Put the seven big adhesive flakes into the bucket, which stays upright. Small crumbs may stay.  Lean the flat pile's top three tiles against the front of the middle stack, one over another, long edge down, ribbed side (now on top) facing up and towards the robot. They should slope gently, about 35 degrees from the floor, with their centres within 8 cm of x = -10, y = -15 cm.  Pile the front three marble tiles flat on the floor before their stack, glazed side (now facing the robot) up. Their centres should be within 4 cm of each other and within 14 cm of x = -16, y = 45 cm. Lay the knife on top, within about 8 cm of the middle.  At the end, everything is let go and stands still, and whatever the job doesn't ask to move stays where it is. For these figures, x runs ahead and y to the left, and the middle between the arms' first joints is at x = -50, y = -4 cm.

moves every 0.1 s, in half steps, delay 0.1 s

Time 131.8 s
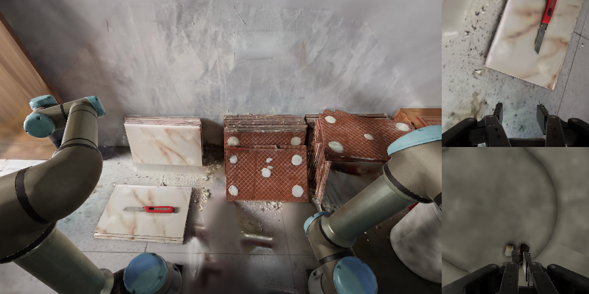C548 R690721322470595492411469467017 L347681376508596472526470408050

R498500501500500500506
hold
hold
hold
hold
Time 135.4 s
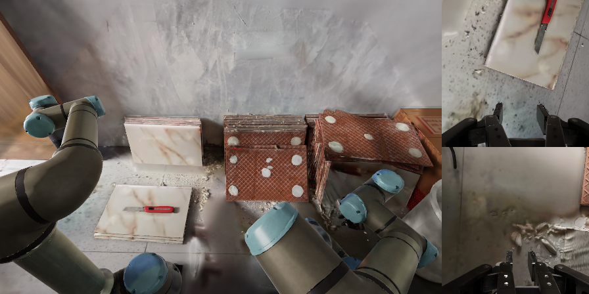C548 R621722333499600501503499600024 L347681376508596472526470408050

R485566501497522499500
R496534500500508500500
R497524499
R500510500
R500508500
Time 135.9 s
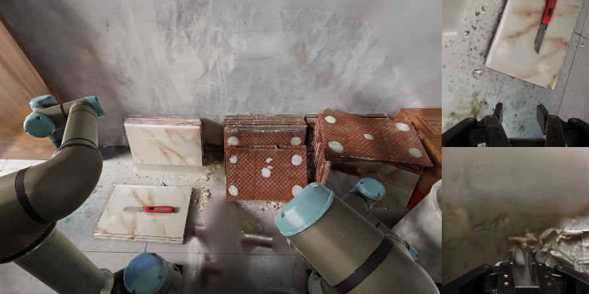C548 R619732333500600500513500599024 L347681376508596472526470408050

hold
hold
hold
hold
R500500500500500500476
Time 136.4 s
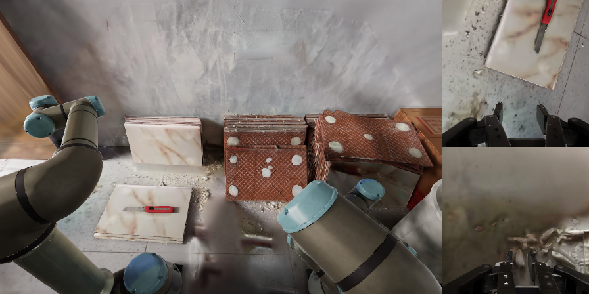C548 R619732333500600500513500599024 L347681376508596472526470408050

R500500500500500500476
R500500500500500500476
R500500500500500500490
R500500500500500500490
R500500500500500500490
R500492500
R500486500
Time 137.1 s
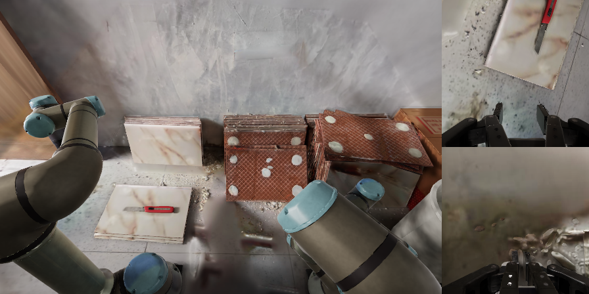C548 R619732333500600500513500599010 L347681376508596472526470408050

R501464502
R503448501
R504456503
R503480501
hold
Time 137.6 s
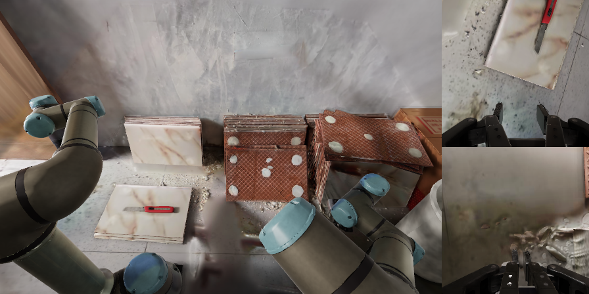C548 R619725333500600500513500599010 L347681376508596472526470408050

hold
R504480500500494500490
R506464499500490500490
R521418497504470503490
R530386494507456505490
R549352492511432508490
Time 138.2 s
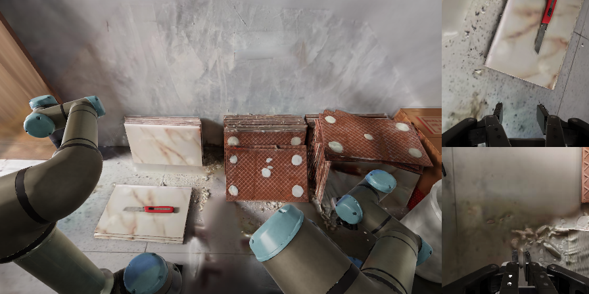C548 R622713333498600502497498600010 L347681376508596472526470408050

R556348486512420510490
R564342485512410512490
R563342483512410512490
R564344485512410512490
R563346483512410512490
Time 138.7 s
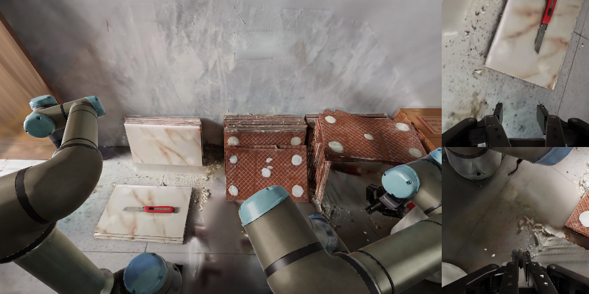C548 R635677329486599505436487576010 L347681376508596472526470408050

R574352482512410512490
R584358481512410512490
R613388476510414511490
R634412473510418511490
R654446469509428509490
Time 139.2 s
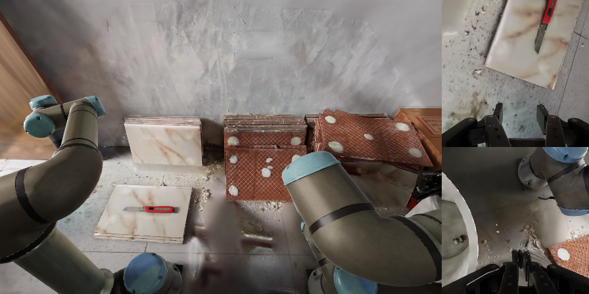C548 R657649325474597500405475516010 L347681376508596472526470408050

R661460470509434509490
R657496475508442507490
R650518478506446508490
R610576489504462505490
R577616498502476504490
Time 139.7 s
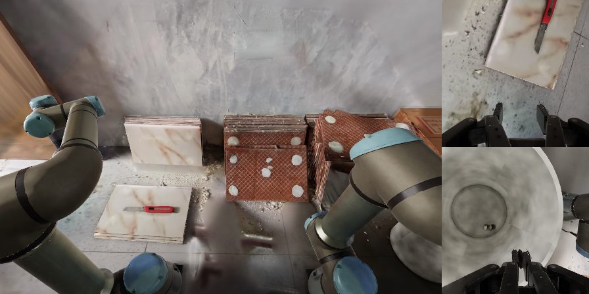C548 R691648320470595493409469471010 L347681376508596472526470408050

R537656507501490502490
R524662513
R511668514
R510668515
R495660509
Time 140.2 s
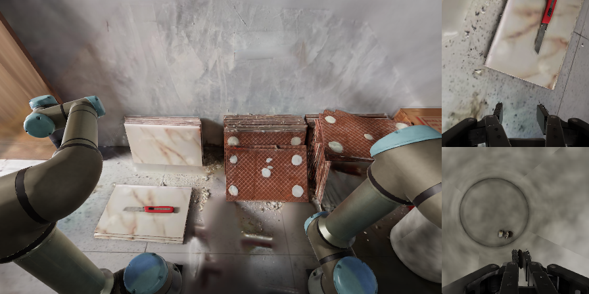C548 R697685322470595492411469467010 L347681376508596472526470408050

R480650505
R464628500
R459616498
R470588497
R481568498
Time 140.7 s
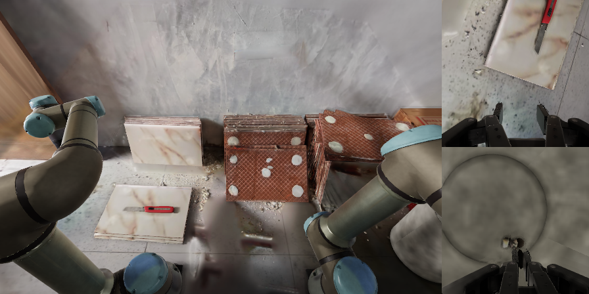C548 R690714322469595492411469467010 L347681376508596472526470408050

R496546500
R496540500
R498524501500500500514
R497510499500500500514
R500502500500500500514
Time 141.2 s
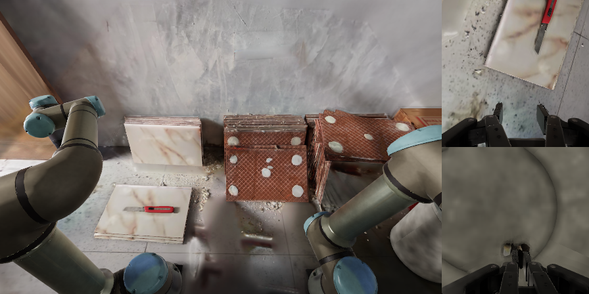C548 R690722322470595492411469467016 L347681376508596472526470408050

R500500500500500500507
hold
hold
hold
hold
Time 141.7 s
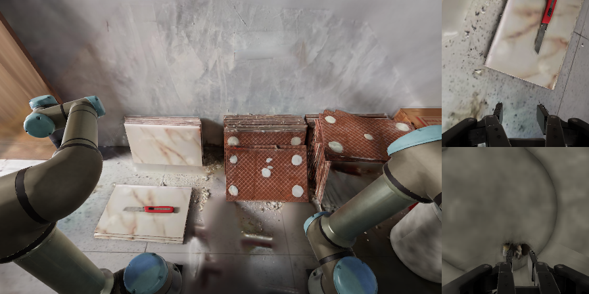C548 R690722322470595492411469467024 L347681376508596472526470408050

R500482500
R502464499
R519420502
R535390503
R546354502
R540342500
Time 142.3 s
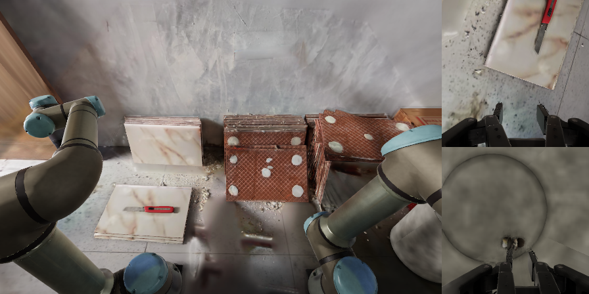C548 R694704323469595492411468467024 L347681376508596472526470408050

R522330494
R505328491
R491328486
R490330489
R481332489499502498500
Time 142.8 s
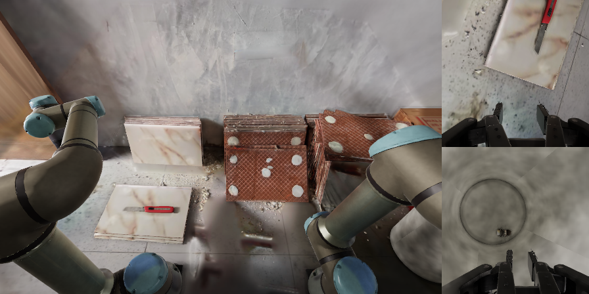C548 R696665321469595492411468467024 L347681376508596472526470408050

R474334493
R436370509502512495500
R405408524504520494500
R364466544505528491500
R351498550502532490500
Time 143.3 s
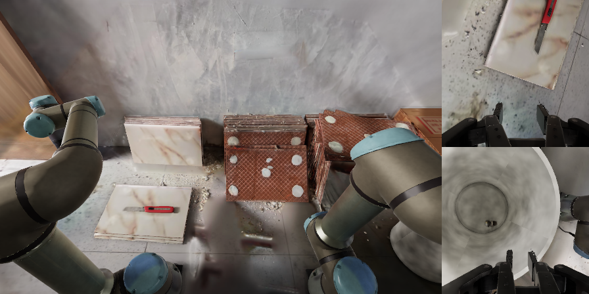C548 R680639324472596497407472476024 L347681376508596472526470408050

R342530555503534488500
R344536554503536488500
R363570551505540487500
R380596550506544486500
R413634540506548486500
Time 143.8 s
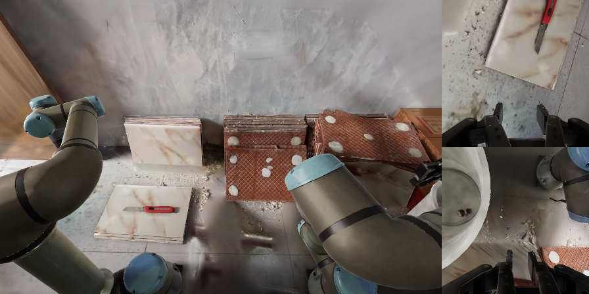C548 R647651336482598506402482505024 L347681376508596472526470408050

R434648534506548486500
R451660528506548486500
R454660529506546484500
R454660529506546484500
R455660526504548485500
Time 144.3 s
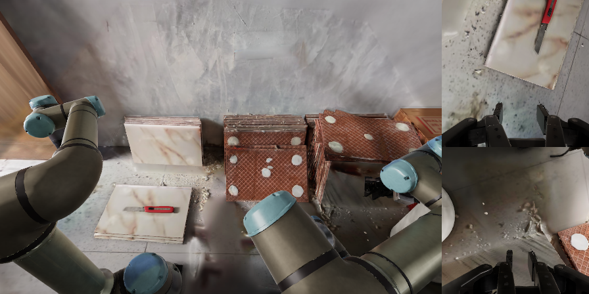C548 R634686344499599515409493540024 L347681376508596472526470408050

R455662526505548487500
R455662526505546487500
R461650521504538489500
R468638516504532489500
R482600509501522493500
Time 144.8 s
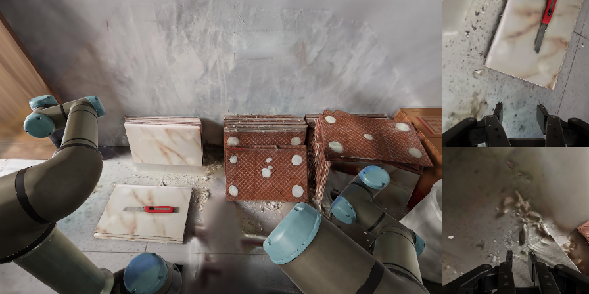C548 R625721349514598517427499568024 L347681376508596472526470408050

R487574504500514496500
R496536502
R497524499
R500510500
R500508500
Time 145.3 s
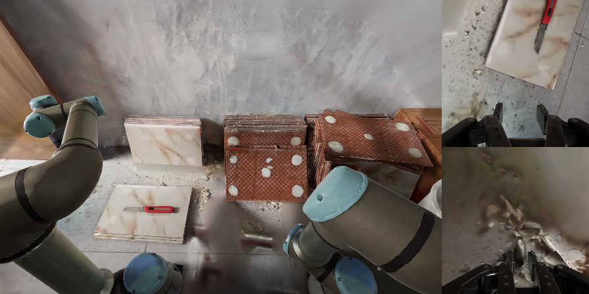C548 R623731350517597516431500572024 L347681376508596472526470408050

hold
hold
hold
hold
R499500498500500500476
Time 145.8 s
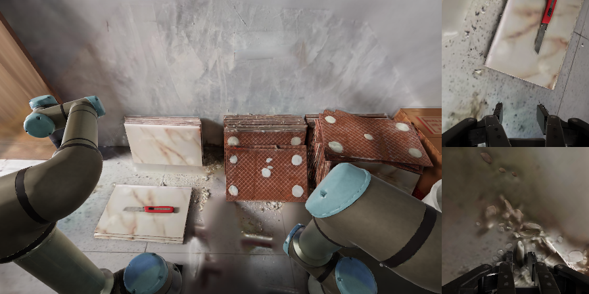C548 R623732350517597516431500572024 L347681376508596472526470408050

R499500498500500500476
R500500500500500500476
R500500500500500500489
R500500500500500500489
R500500500500500500489
R500492500
R500486500
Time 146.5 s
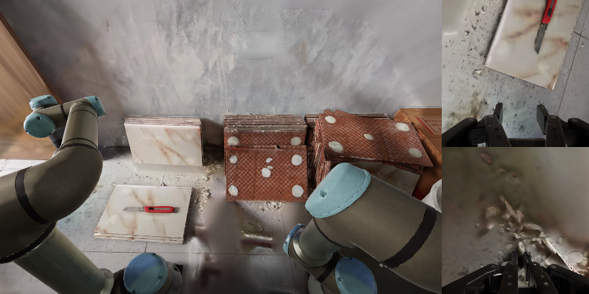C548 R623732349517597515431500572011 L347681376508596472526470408050

R503462501
R503448501
R504456503
R501482502
hold
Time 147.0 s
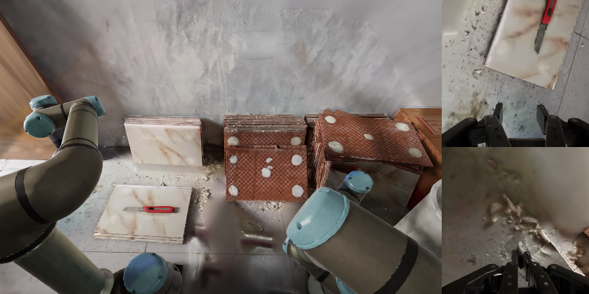C548 R623724350517597516431500572011 L347681376508596472526470408050

hold
R502482499501498502490
R505466497501494502490
R518418491500482504490
R529386486497474508490
R546354475496462511490
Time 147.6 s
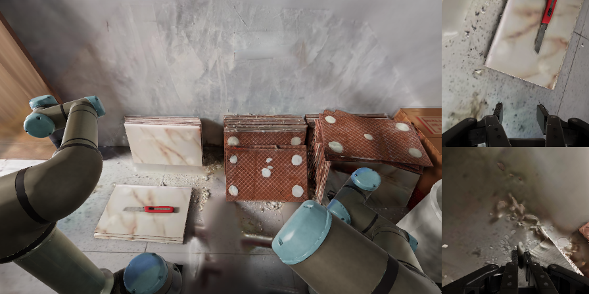C548 R626712348512598516425499566011 L347681376508596472526470408050

R554350469495454513490
R560346464496448515490
R559346467494448516490
R560346464494448516490
R560348464494448516490
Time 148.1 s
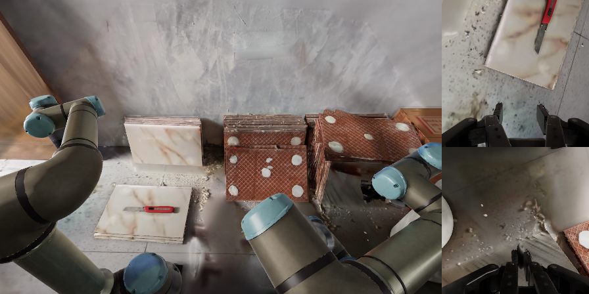C548 R638678340495599513406491533011 L347681376508596472526470408050

R570354461495448518490
R578360460494448516490
R604386454494450516490
R623410451494452514490
R646444449494458514490
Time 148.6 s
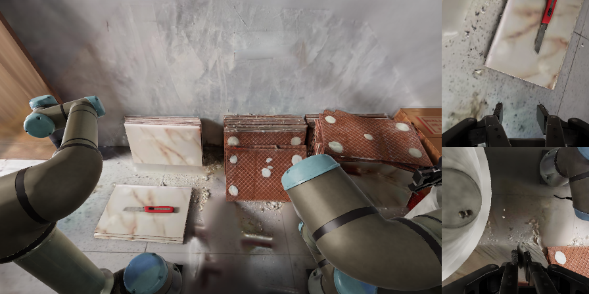C548 R659649331478598504403479494011 L347681376508596472526470408050

R653460448495460513490
R652494451497466512490
R643518455496468511490
R605576473496478506490
R574618488497486504490
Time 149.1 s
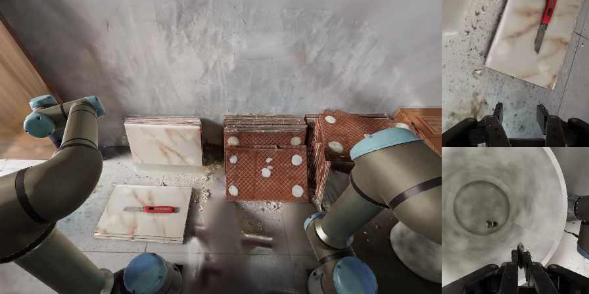C548 R691648321470595493410470469011 L347681376508596472526470408050

R535656503499494503490
R521664507
R510668511
R510668511
R495660509
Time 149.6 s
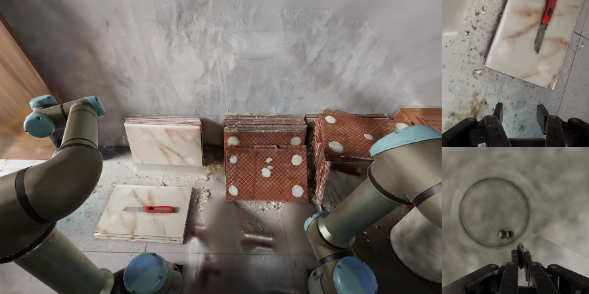C548 R697685322470595492411469467011 L347681376508596472526470408050

R480650505
R462630501
R459618498
R468588498
R482568500
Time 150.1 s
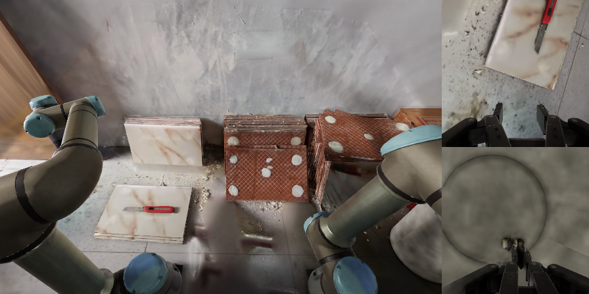C548 R691714322470595492411469467011 L347681376508596472526470408050

R492546502
R494542501
R496524500500500500514
R497512499500500500513
R500502500500500500513
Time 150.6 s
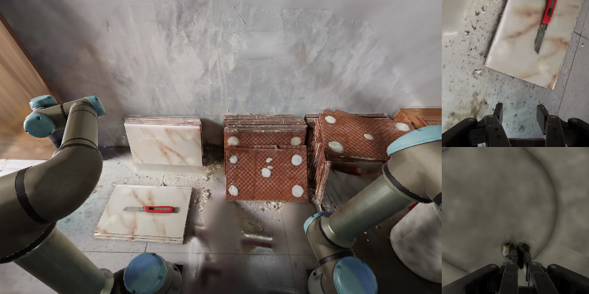C548 R690722322470595492411469467017 L347681376508596472526470408050

R500500500500500500506
hold
hold
hold
hold
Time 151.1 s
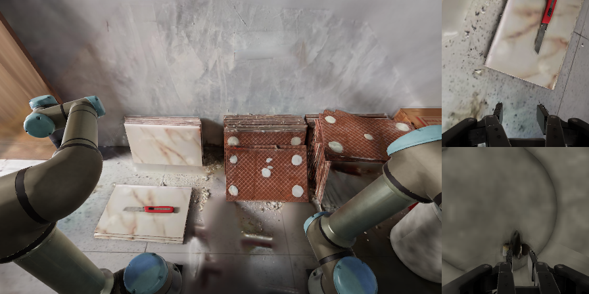C548 R690722322470595492411469467024 L347681376508596472526470408050

R500482500
R503464501
R519418502
R535390503
R544354503
R540342500
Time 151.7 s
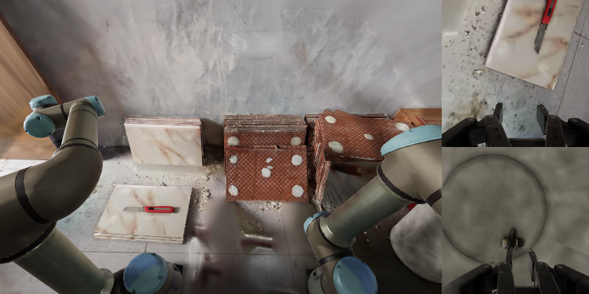C548 R694703323469595492411468467024 L347681376508596472526470408050

R520330495
R502328490
R489328486
R489328486
R485336505502494499540
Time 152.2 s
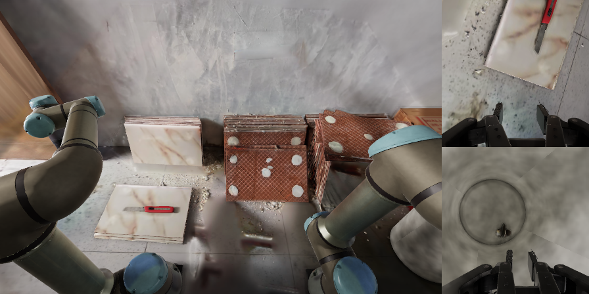C548 R695665321469595492411468467024 L347681376508596472526470408050

R479342526503488496540
R471382577506472495540
R463416611507462492540
R460458646509452491535
R462476650508450489523
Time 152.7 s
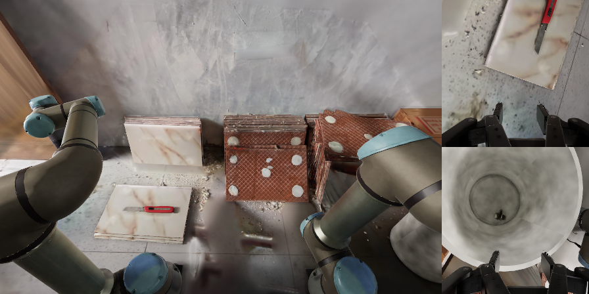C548 R689639338476596490419474447072 L347681376508596472526470408050

R463492656508450489511
R464496655509450491500
R467504656509454491500
R467512656509454491500
R468522658507458492500
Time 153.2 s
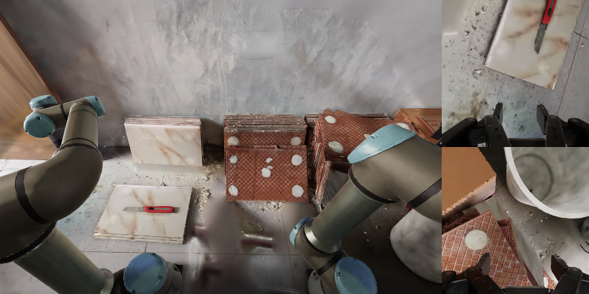C548 R680639374487599489444484419083 L347681376508596472526470408050

R470528657507460492500
R473532655507462492500
R473534655507462492500
R473540646505464493500
R474548637505468496500
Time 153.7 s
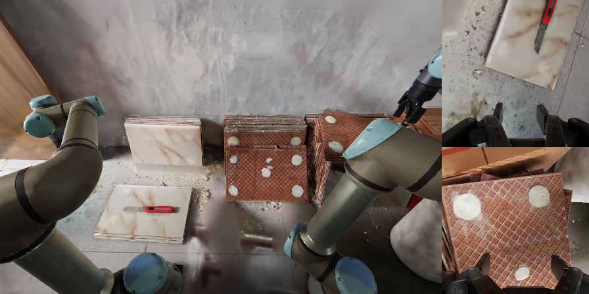C548 R674646409496600492470491405083 L347681376508596472526470408050

R481544598503478496500
R490534567503486496500
R495518527
R499508512
hold
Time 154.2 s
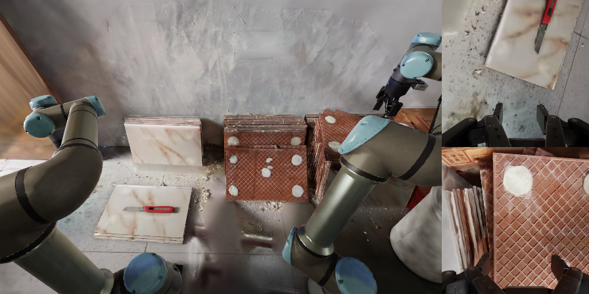C548 R671653423499600494481494402083 L347681376508596472526470408050

hold
hold
R501522506
R502546513
R502562513
R502562508
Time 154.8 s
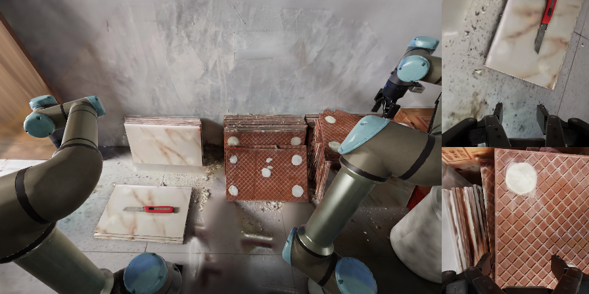C548 R672659424499600494481494402083 L347681376508596472526470408050

R499544498
R497532495
R497514488
R497504486
R495498480
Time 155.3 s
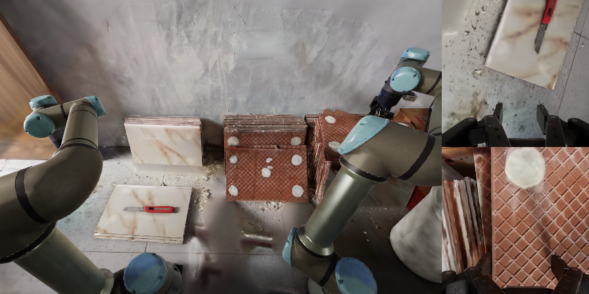C548 R671666423499600494481494402083 L347681376508596472526470408050

R490498476
R488498470
R487500469
R487500469
R484500468
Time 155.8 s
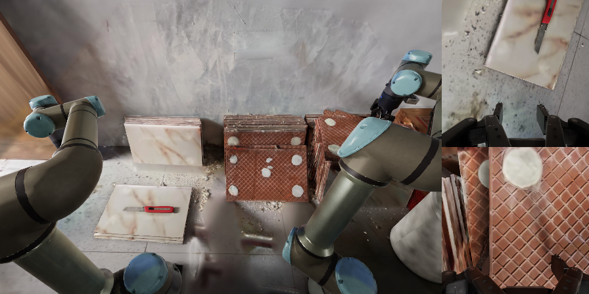C548 R669665417499600494481494402083 L347681376508596472526470408050

R490488480
R496478493
R497470490504500500500
R492472479509500500500
R478466442527500496476
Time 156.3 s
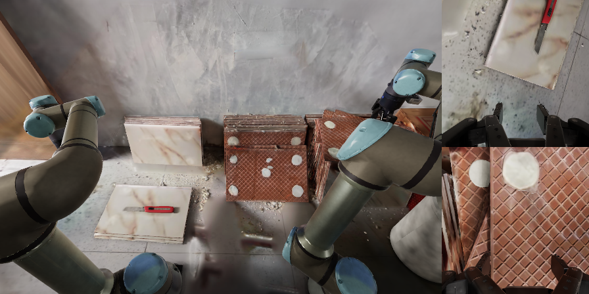C548 R667661413499600496481496402083 L347681376508596472526470408050

R467458414543500492476
R456468381561500488477
R453480376571500486492
R451494368574500484500
R451496368575500486500
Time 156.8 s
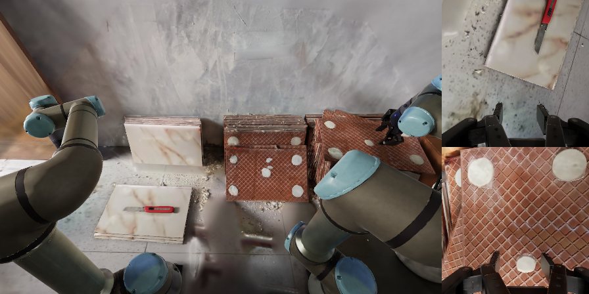C548 R658656389508591541483542411059 L347681376508596472526470408050

R457514385565500488500
R463530402556500488500
R476534436536500491500
R484530454524500495500
R493516481511500499500
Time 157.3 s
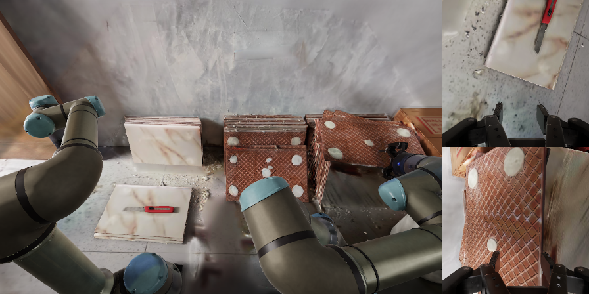C548 R650660369514568572487574434059 L347681376508596472526470408050

R497510490
R498500501
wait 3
R503510510500502500500
R502520519500504500500
R507534532
